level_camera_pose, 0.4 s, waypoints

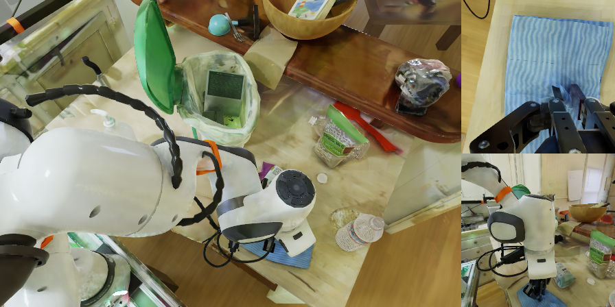R 111 810 173, -1 100 0, 26 0 97, 13. Camera 840, 1 89 45, 100 -1 0
R528703293499600500526500597013

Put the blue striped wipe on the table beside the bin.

R528702293500600500526500596048
